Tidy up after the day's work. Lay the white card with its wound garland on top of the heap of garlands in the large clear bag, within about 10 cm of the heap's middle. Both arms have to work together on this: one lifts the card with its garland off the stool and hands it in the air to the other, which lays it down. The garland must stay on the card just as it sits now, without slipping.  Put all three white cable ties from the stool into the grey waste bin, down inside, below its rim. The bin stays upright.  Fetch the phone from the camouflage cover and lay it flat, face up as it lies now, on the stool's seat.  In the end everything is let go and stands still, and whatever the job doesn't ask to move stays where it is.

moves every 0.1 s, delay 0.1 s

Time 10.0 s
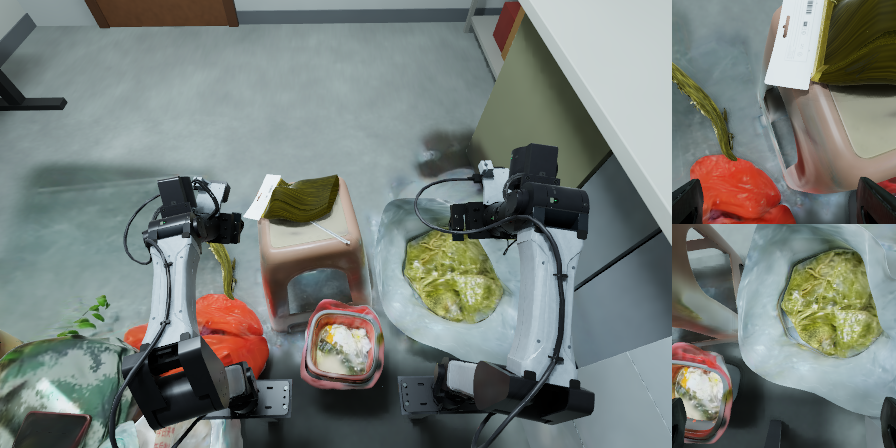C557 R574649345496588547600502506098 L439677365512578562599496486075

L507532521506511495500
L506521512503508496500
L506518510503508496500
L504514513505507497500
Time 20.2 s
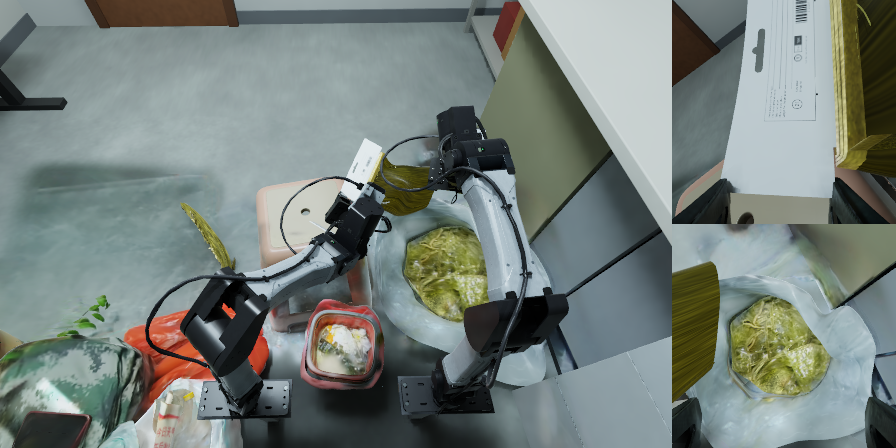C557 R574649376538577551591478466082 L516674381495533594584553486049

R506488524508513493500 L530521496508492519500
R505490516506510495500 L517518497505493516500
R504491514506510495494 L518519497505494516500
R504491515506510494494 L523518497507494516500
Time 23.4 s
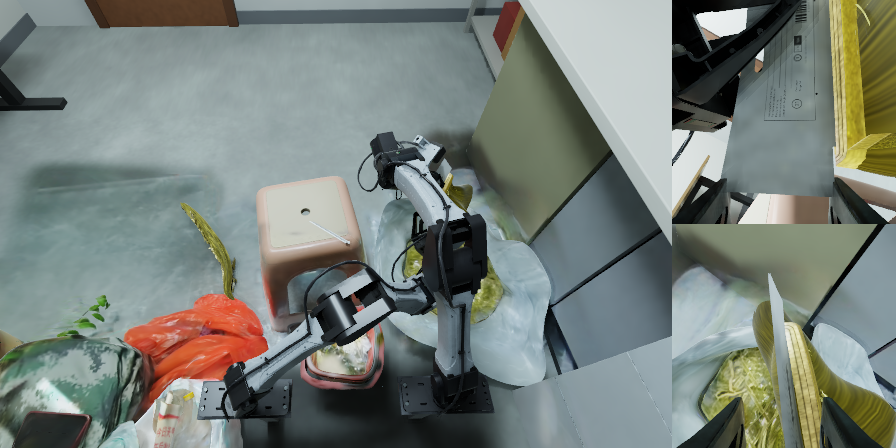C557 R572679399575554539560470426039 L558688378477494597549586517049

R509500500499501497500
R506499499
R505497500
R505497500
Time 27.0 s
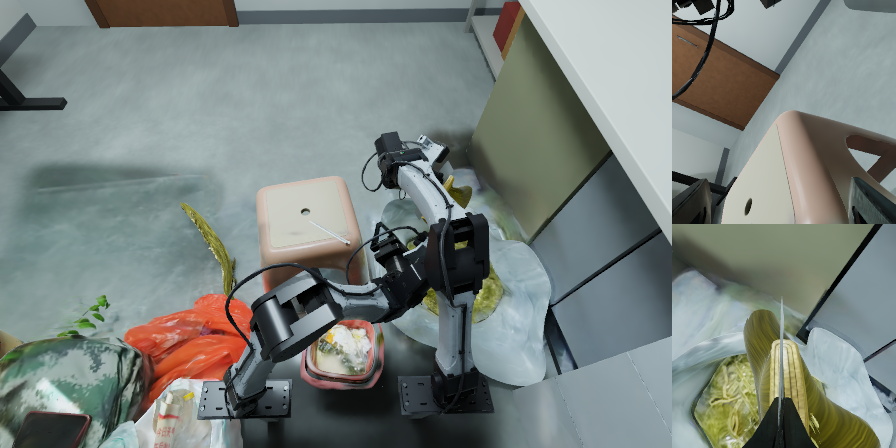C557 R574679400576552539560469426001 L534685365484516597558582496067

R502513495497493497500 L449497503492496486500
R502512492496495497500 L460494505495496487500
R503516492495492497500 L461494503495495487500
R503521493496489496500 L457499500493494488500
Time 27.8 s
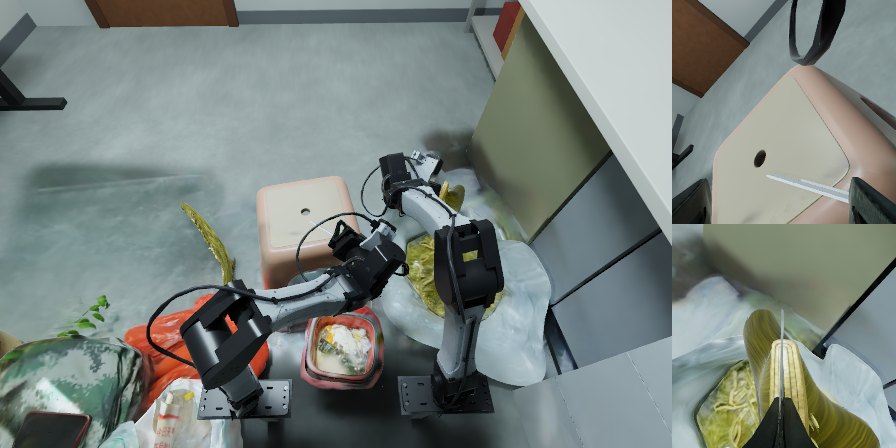C557 R574689400570547554570467437001 L512680363484534593574567489067

R506531489492485494500 L448500498491491488500
R505527489491487495500 L460498500494492489500
R504528489491487495500 L461498499494492489531
R503528491493485495500 L458502498492492490531
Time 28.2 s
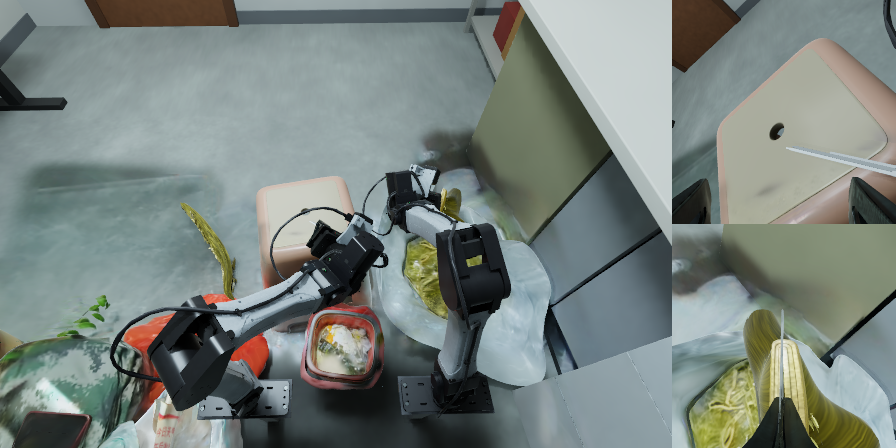C557 R575697399565546561576461448001 L500677361483542589581557489083

R504531491493484495500 L450501497491491489514
R504527490492487495500 L462500498494492490500
R502528491492486495500 L463502497493493490500
R501530492494485496500 L459505496491493491500
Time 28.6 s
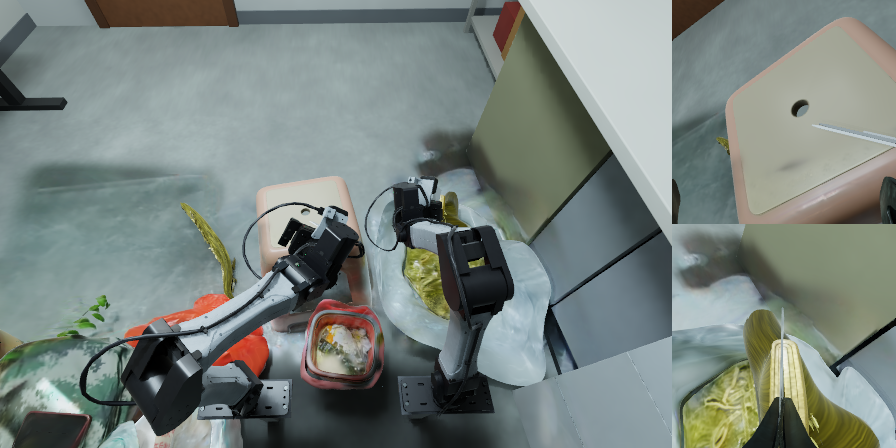C557 R576703398559543568580457458001 L488674360482550585587547490098

R502536491493483495500 L452501496490492490500
R502534490492486496500 L464501497493493492500
R500539491490485495500 L466501496493494491500
R499544491491484495500 L463501496492493491500
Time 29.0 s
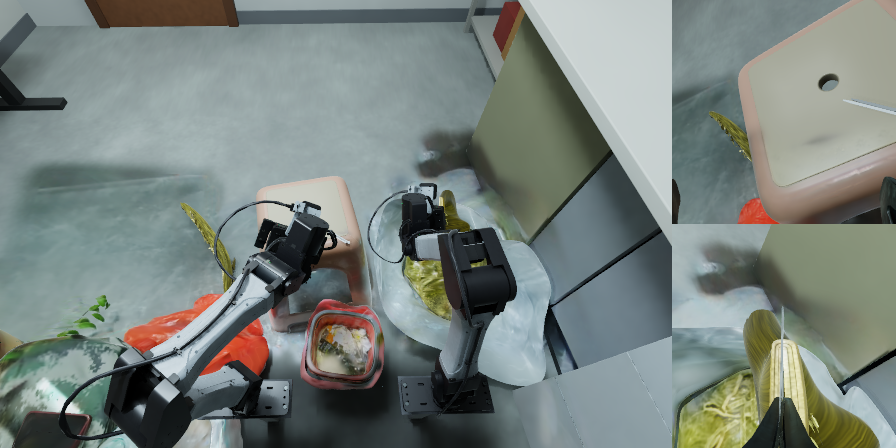C557 R577706398551540576583454468001 L476673358482559579592539492098

R500551489490482495500 L455496495492491490500
R500546488489486496500 L468494497495493491500
R499544489490485496500 L470491497498493492500
R498541491493483496500 L465491495498491492500
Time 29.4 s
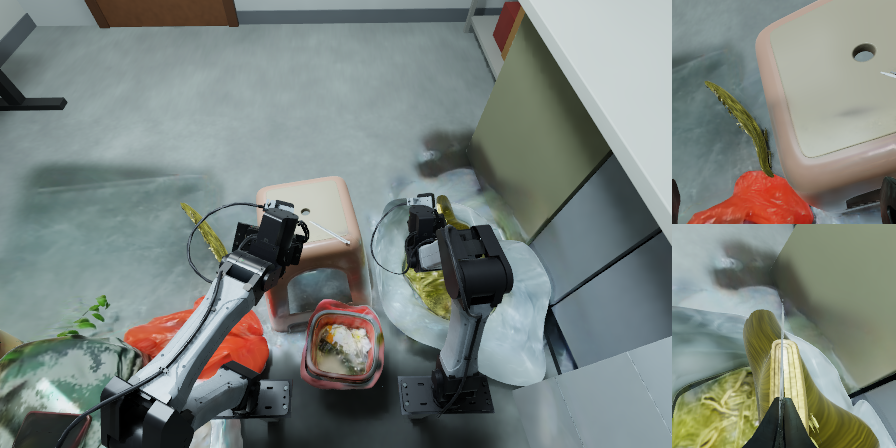C557 R577714397543540581584449481001 L464673355481566573595530497098

R499546489492482495500 L456491492497488493500
R498544487490485496500 L467491495498491494500
R497542487490484496500 L468491495499491495500
R498538489492483496500 L463492493498490495500
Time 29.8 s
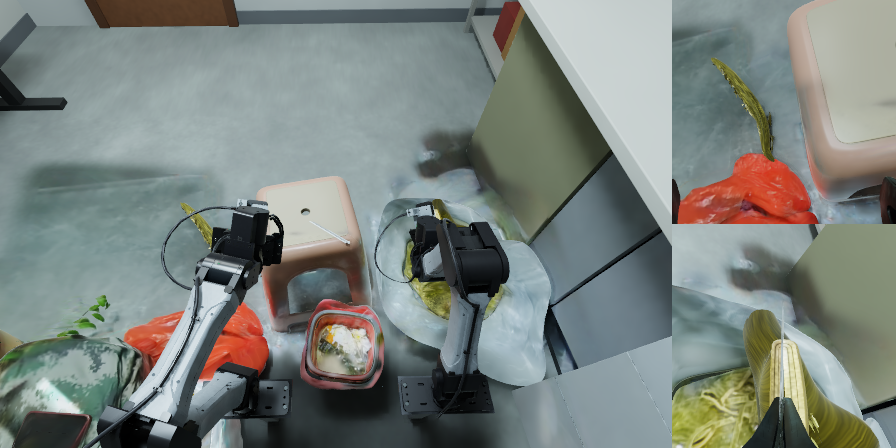C557 R579722397534540585583445493001 L453672352479569569597523507098

R500543488492481496500 L455492490498488495500
R498539486492484497500 L467491494499492497500
R496539486492483497500 L468492493499492497500
R495537487493482497500 L464493491498491496500
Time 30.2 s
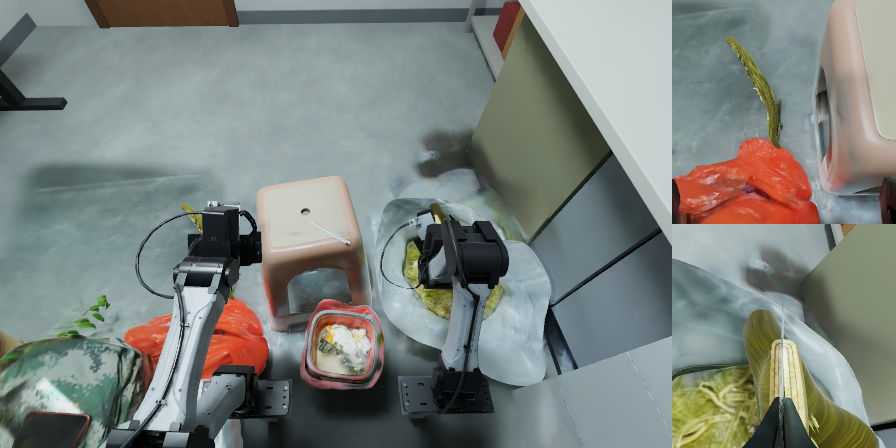C557 R581729396525540588580441504001 L442671349474572564597518518098

R498541487493481496500 L455492489498489496500
R496536486493484497500 L467491492499493497500
R495533488494483497500 L468492492498493497500
R495530490496482497500 L464493491497492496500
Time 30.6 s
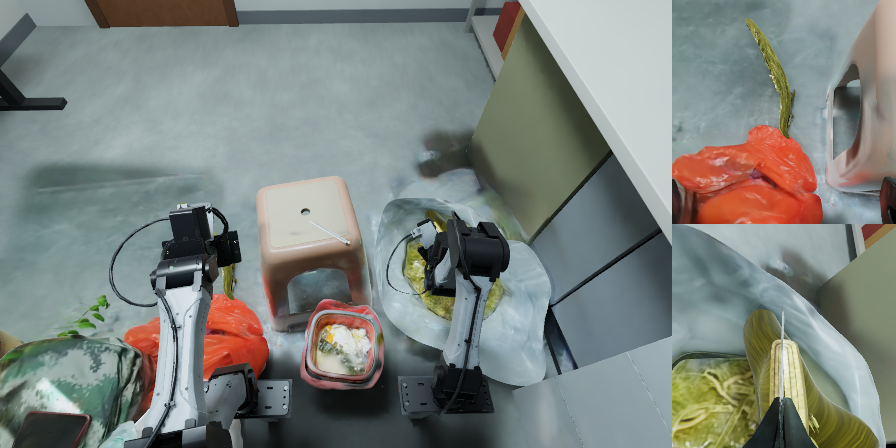C557 R583737395515543589576437517001 L430670345471575560595513530098

R498533489496481496500 L456493490497490496500
R496527491497484497500 L467496493497493497500
R495523492499483497500 L468498493497494496500
R496522493501482496500 L464497491496492496500
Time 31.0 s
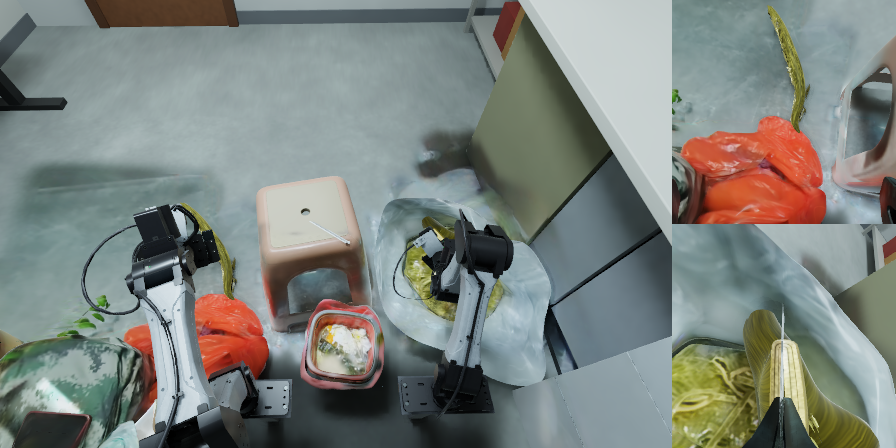C557 R585743394506544590570434527001 L419668342468577555591509540098

R500526491500481495500 L456497489496490495500
R497524490499484497500 L467497492497493497500
R495521491500483497500 L466497492497493496500
R495520491502481496500 L463497490497492495500
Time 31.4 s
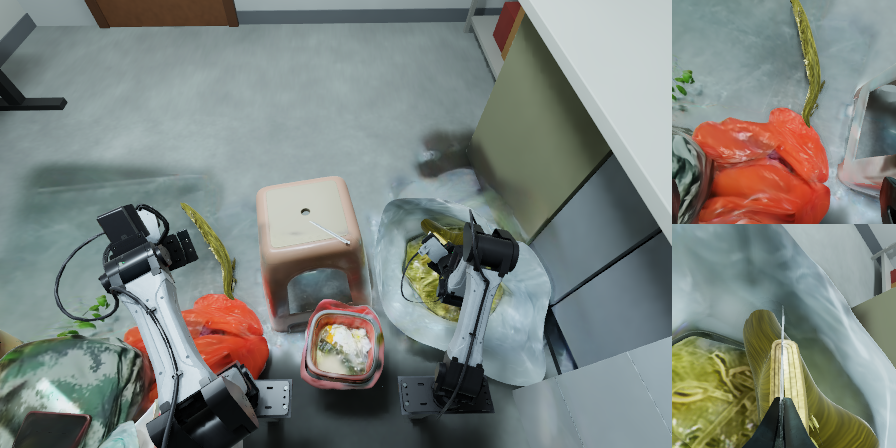C557 R588749393497543590562430535001 L408667338466580550587506549098

R498524489502480495500 L454497488496489495500
R496522488501484497500 L466499490497492496500
R494521488502483497500 L467500487497492497500
R494520488503482496500 L465501481497491497500
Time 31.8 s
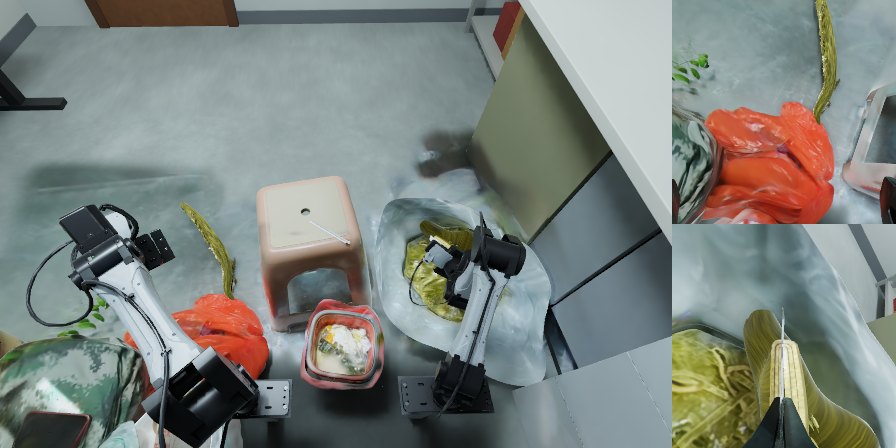C557 R591753393488540591553426540001 L397666335465582545581503558098

R498524487504481495500 L458501477497489496500
R495519486503485496500 L469502483497493497500
R494519486504485496500 L471504480498493497500
R494519485505484495500 L471505474498492498500
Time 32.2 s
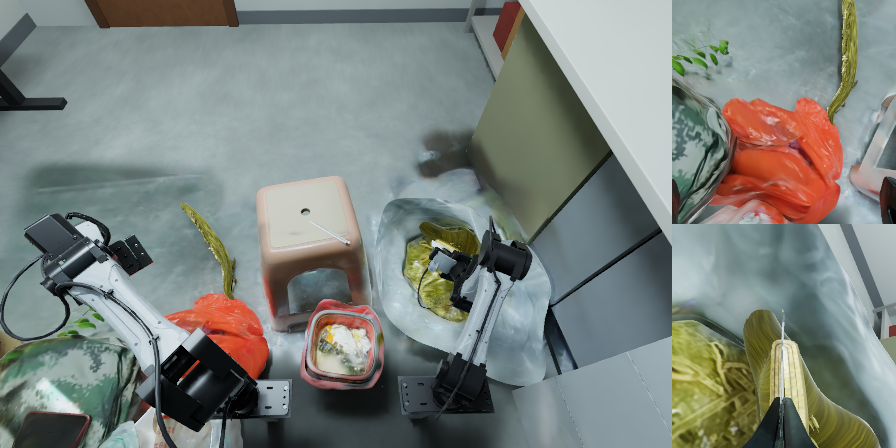C557 R594758392480537591543420542001 L387667329464584540575501566098

R499522484507484494500 L465506467498489497500
R496519484505487496500 L473506476498493498500
R495519484505486496500 L473506475498493498500
R495519484506486495500 L471507472498492498500
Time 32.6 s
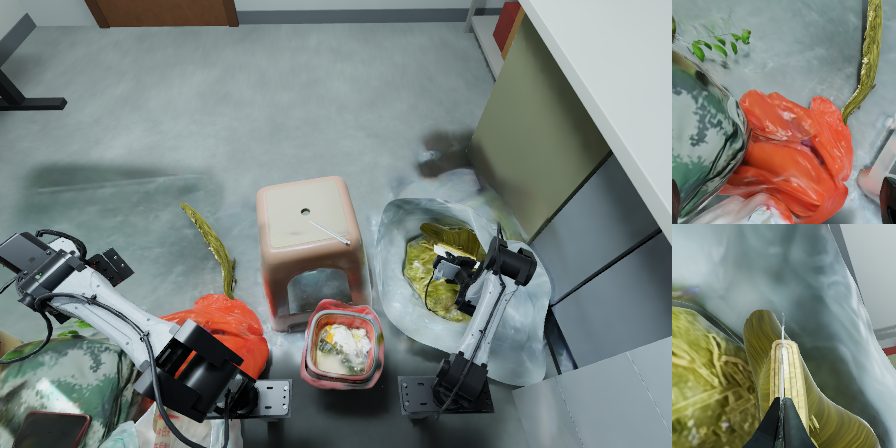C557 R597762391473532591532414540001 L379668321461585535568500573098

R499522483507485494500 L464507466498490497500
R496519483505488496500 L472506474498493498500
R496517484506488496500 L472506474498493498500
R497519485507488496500 L471506471499492498500
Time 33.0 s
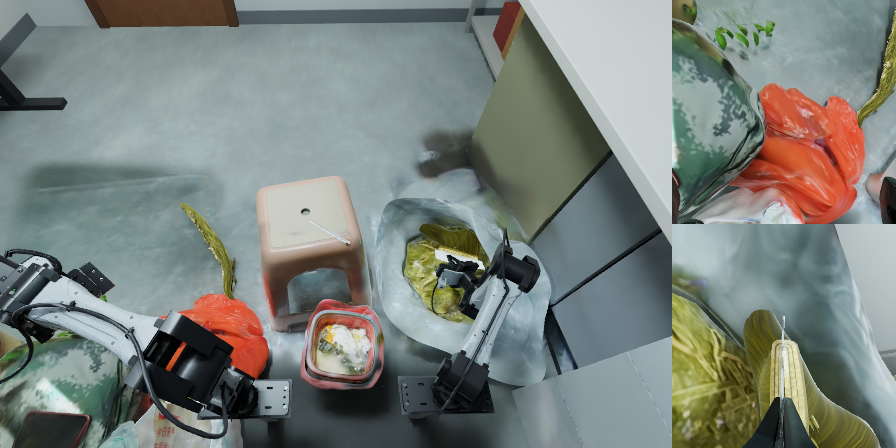C557 R600766390467528590522409536001 L371670312460586531561500580098

R499522485509487494500 L465508465499489497500
R497517486507489496500 L473508472498492498500
R496516486507489496500 L473507472498492498500
R496517487508489496500 L470506469499492498500
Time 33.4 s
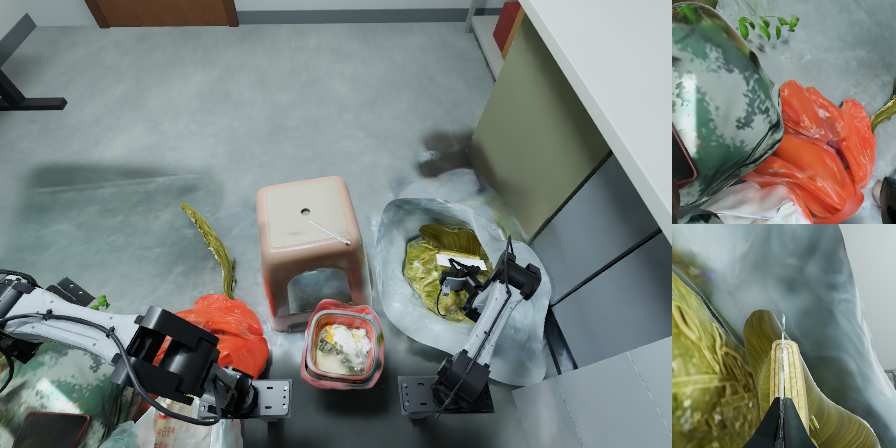C557 R602770389460522589513405529001 L363672304459587526552499585098

R497520487510488495500 L464507463499489498500
R495516487508490496500 L472508471498492498500
R494514486507490497500 L475507473498493498500
R494513487507491497500 L476505474498493499500
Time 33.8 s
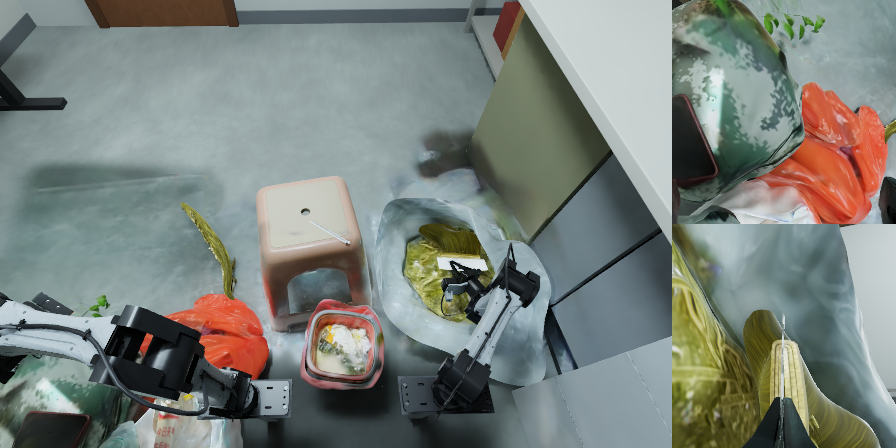C557 R604774389454516588506402521001 L355673296458588522544498590098

R494514487507491497500 L476506472498492498500
R493513487506492498500 L479508474498493498500
R492512487505492499500 L482508476498494498500
R491511487504493499500 L486507478498494498500
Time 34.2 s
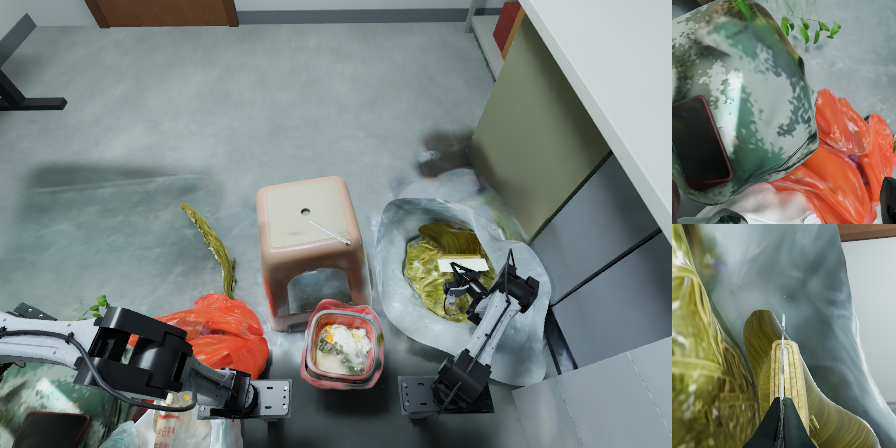C557 R605776389451512586500401514001 L350674291458588520539498592098

R491510487503494500500 L487505480498495498500
R491510486502494500500 L487506482498495498500
R492510486502494500500 L488506481498495498500
R492510487502494500500 L489508481498495497500
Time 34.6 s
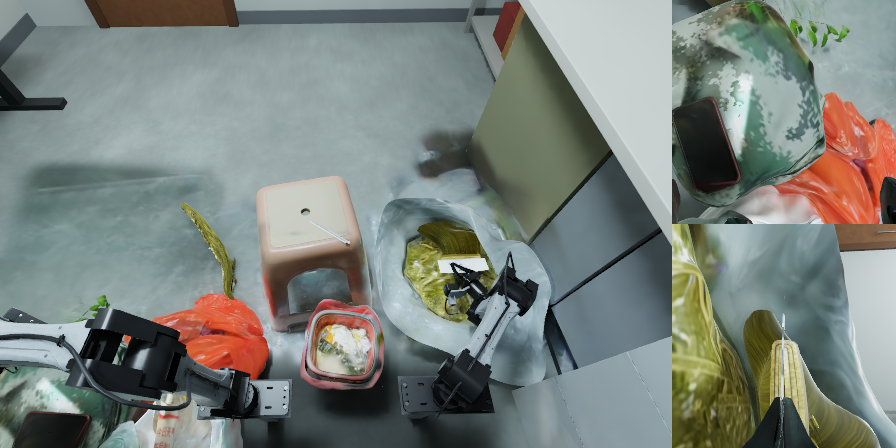C557 R605777388448510585498401510001 L347674288457588519537498593098

R492511487502495500500 L489507480498495497500
R491511487501495501500 L491507482498495497500
R491510487500496502500 L493507484498496498500
R491509487500496502500 L495507486498496498500
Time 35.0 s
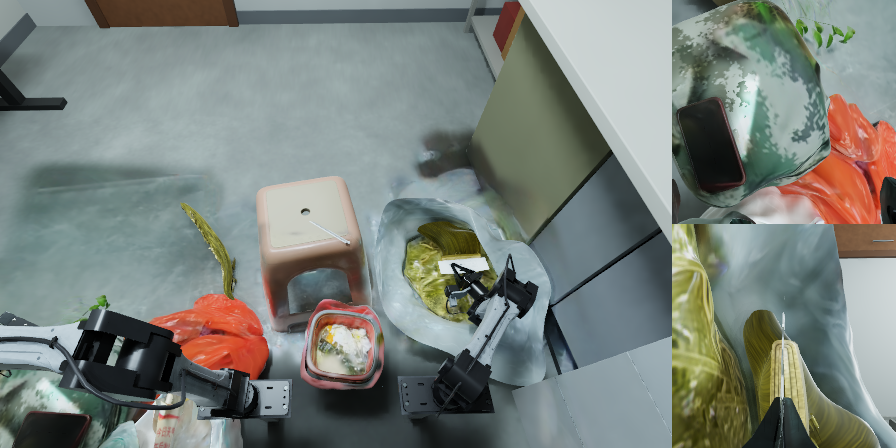C557 R606777388447509584496400508001 L345674287457588518535498593098

R490509487499497502500 L495506486498496498500
R491509487499497502500 L495506486498496498500
R491509487499497502500 L495506486498496498500
R491508488499498502500 L496506488498497498500
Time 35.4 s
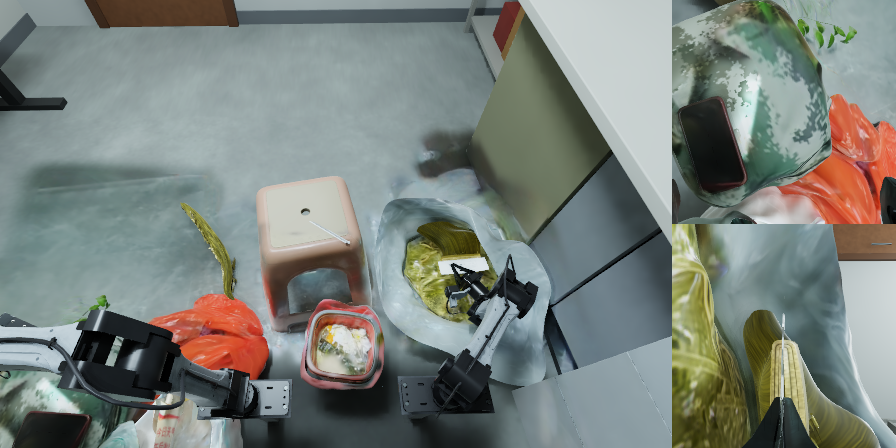C557 R605778388446508584496400507001 L345675285457589517534498594098

R492507491498498502500 L498504492
R494505494498499502500 L499501496
R496503497
R498502498
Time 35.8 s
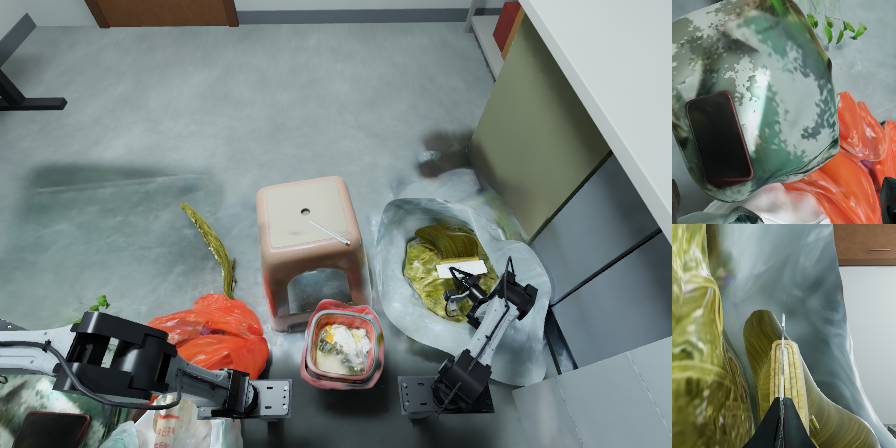C557 R604779386444508583496400507001 L344676283458589515532499595098

R499502499
hold
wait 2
R501504499 L500503499
R503506498 L499505498
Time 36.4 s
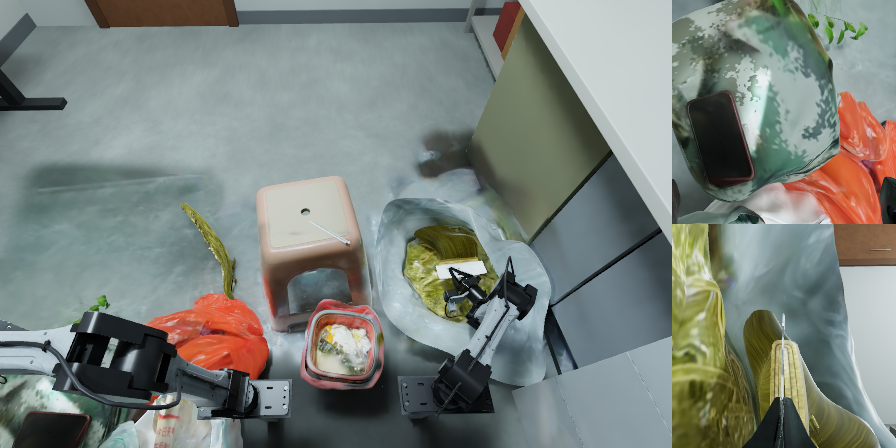C557 R603780385444508583497400508001 L344676283458590515532499595098

R505509498499501501514 L498512495500498500500
R508509499500501499512 L497519492
R508506502500502498527 L500528490501497498500
R507504504500502498520 L503534489501496496500
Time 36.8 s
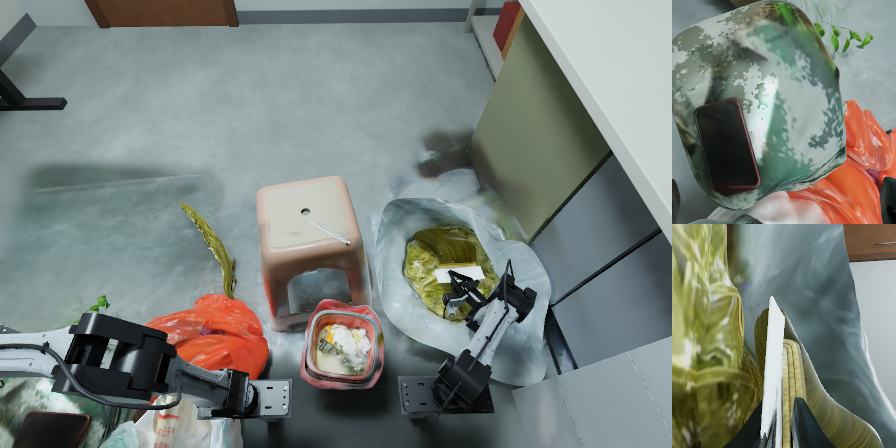C557 R604784383445510583500401512021 L342678280455588514530500595098

R506502506498503498530 L503534489501496497500
R506502507496505498521 L503534490501496497500
R507499509494507497531 L503534490502496496500
R508494512492508496522 L503534490502496496500
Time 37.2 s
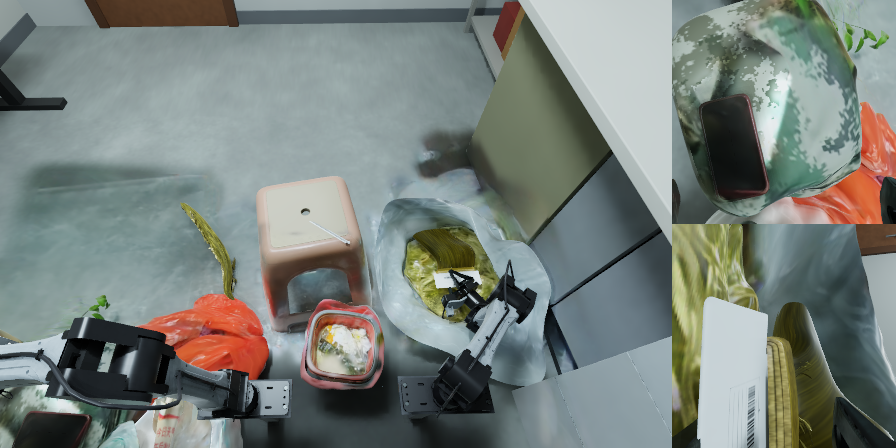C557 R602788381447515584504402520062 L341685276454588512526500597098

R514488517492509494525 L503535490502496496500
R516487520491510493516 L504535491502496496500
R517492518488514493508 L504535491503495497500
R518497515485517493500 L504535491503495497500
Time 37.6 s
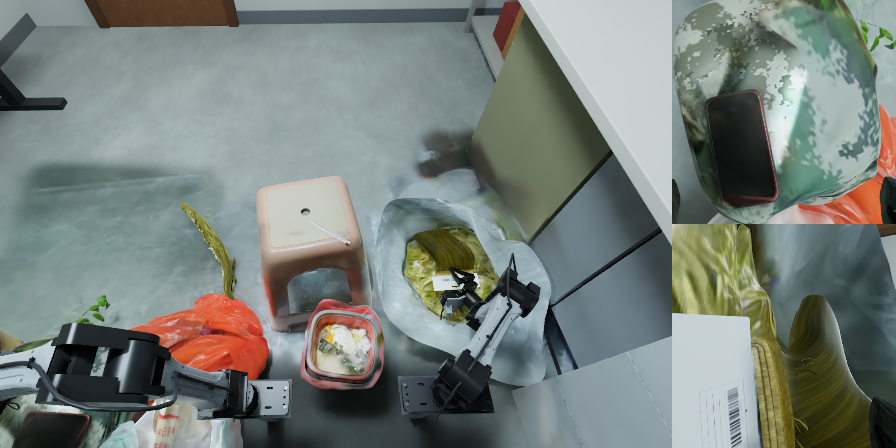C557 R602787382452525584506405532087 L339693272453588510522500598098

R520500512483519495500 L505535491503495496500
R522502509481520496500 L505535492503495496500
R524504504480522497500 L505534492503495496500
R526506500480523497500 L505534492503495496500
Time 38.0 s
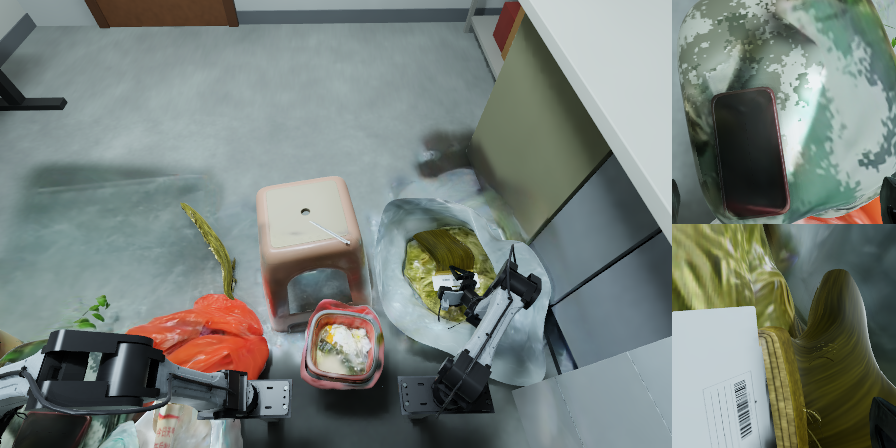C557 R604789381464541584511413548087 L337700268452587509517500598098

R526507493480523499500 L506535492503496496500
R527507490480523500500 L506535492503496497500
R527503483481523502500 L506535492503495497500
R527498480483522504500 L506535493504495496500
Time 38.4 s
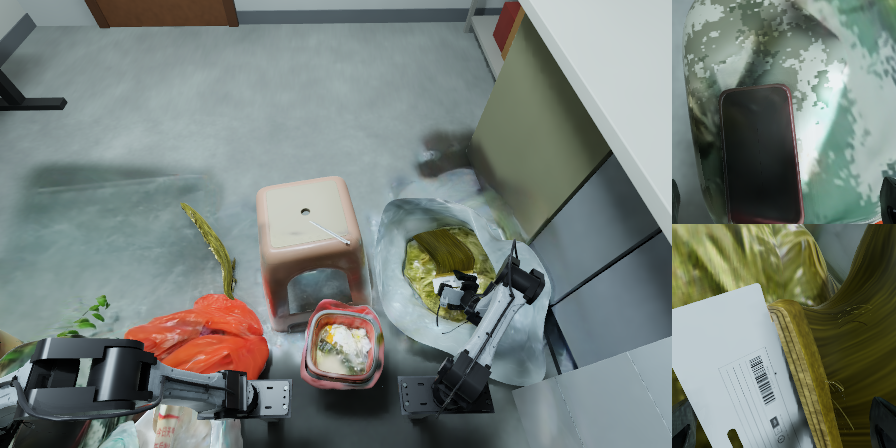C557 R607793376477559578524426563087 L336708263451587507513499599098

R519482480487520506495 L507534493504495496500
R514464486492518507495 L507533493504496496500
R513461499497513504500 L508527497503497497500
R509458504499511504491 L508524499503498497500
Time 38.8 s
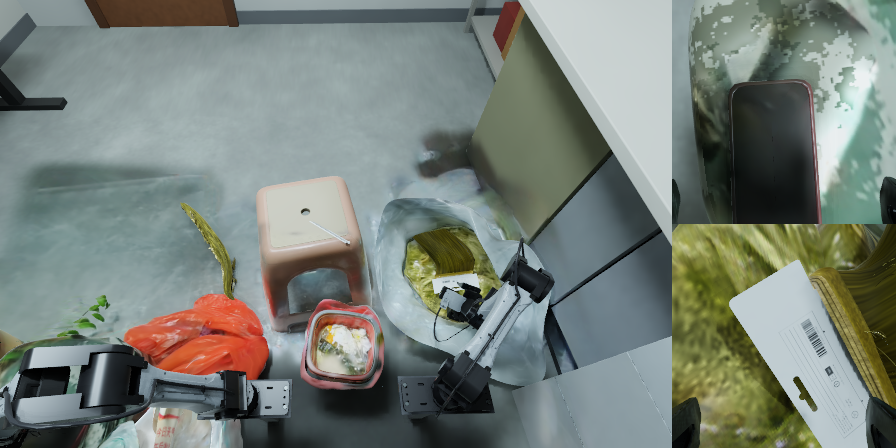C557 R607789366483569571540439568083 L335715259452587505509499600098

R502457501499510505491 L509523501503498497500
R496452499499510507500 L508524499503497497500
R499460504500508505500 L510522500504498497500
R500458507500507505491 L510522501503498497500
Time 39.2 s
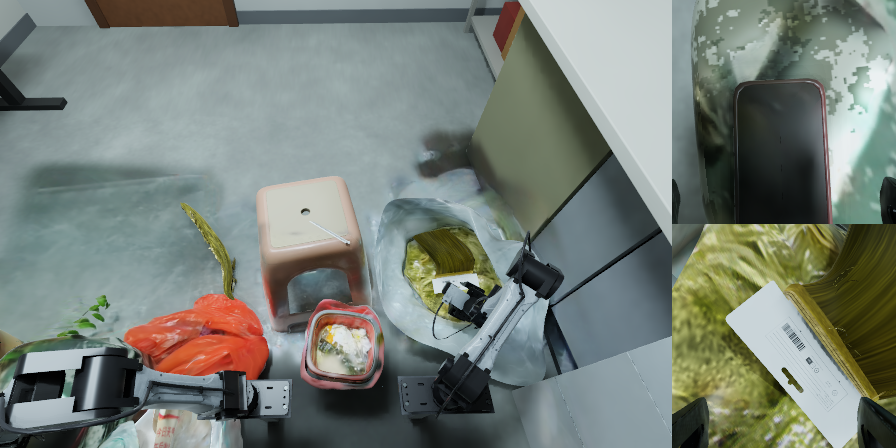C557 R605779362484570570551445567075 L334719258451587505507498600098

R497455506499507506491 L510522503503498497500
R494448506500507506500 L510523504503499497500
R499457510502506503500 L511521504503499496500
R500458510501505503491 L511521504503499496500
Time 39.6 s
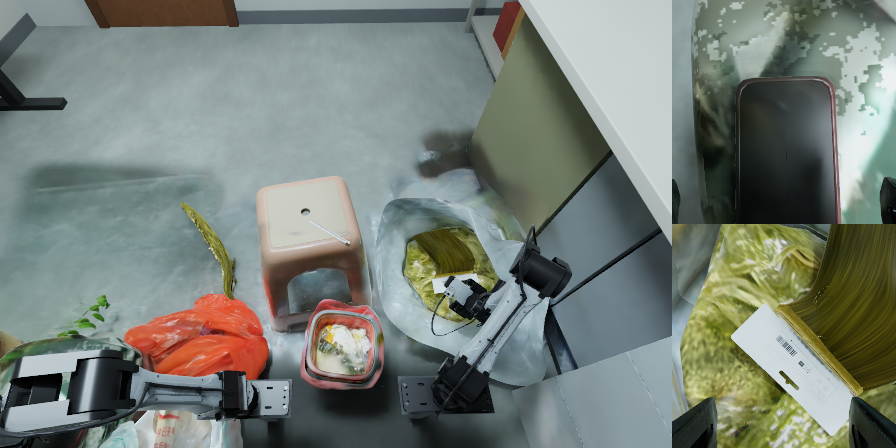C557 R602767361483571568558451565066 L334722257451587505506498600098

R497457507499505505490 L510520504503499497500
R497447509500505504495 L510522505503499497500
R502454514503504501500 L512520505503499497500
R501455512502504502491 L512520505503499496500
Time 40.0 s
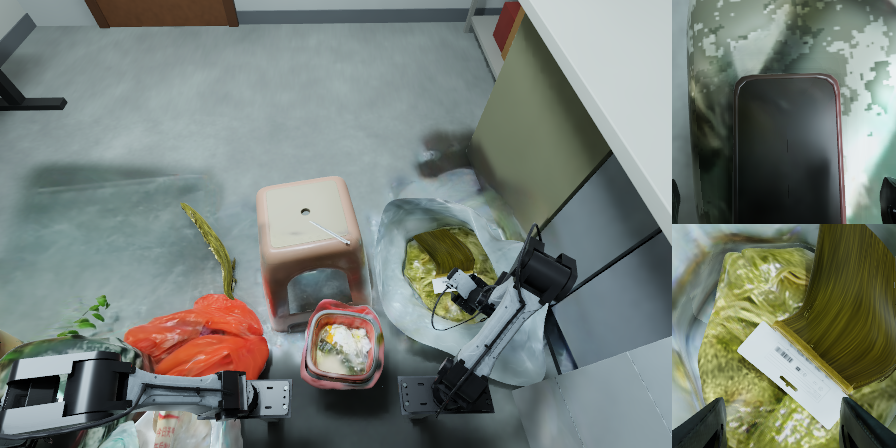C557 R600755361481572567564458564057 L334725257451587505506498600098

R496456507500504504491 L511520505503500497500
R495448508500505504495 L510522505503500497500
R500455512503504502500 L511520505503500497500
R499456510502504502490 L512520505503500496500
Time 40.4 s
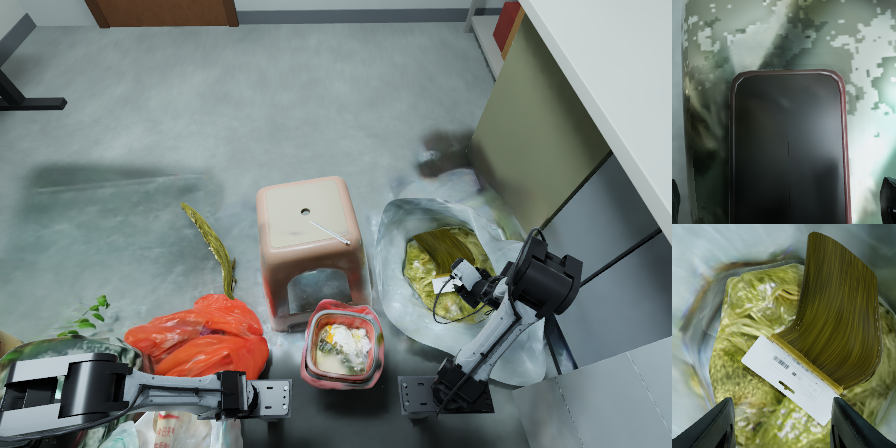C557 R599744361479573565568464563049 L334728257451587505506498600098

R495456506500504505490 L511519505503500497500
R495447509501504504495 L511520505503500497500
R500453514504504501500 L512519506503500497500
R499452516504503501491 L512517506503500497500
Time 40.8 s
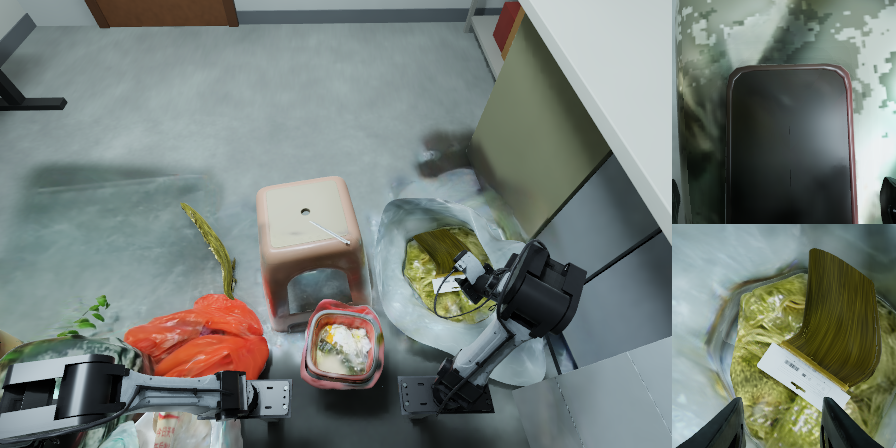C557 R595734359475575562573473562039 L334731257451587505505498600098

R495450514502503503491 L512515506503500497500
R493442515503503502495 L511515506503500497500
R500451518505503499500 L512514506503500497500
R493455518504502499500 L512513505503500497500
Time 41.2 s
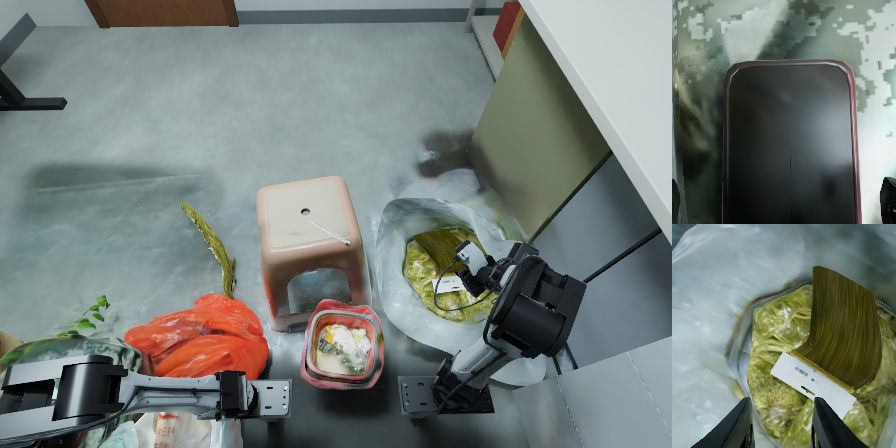C557 R592722359472575560576479562031 L334732257451587505505498600098

R484459514501501500500 L512512506503500497500
R477453514501500500500 L511511505503500497500
R488458516504501498500 L511511506503500497500
R487460516503502498500 L509509505503500498500
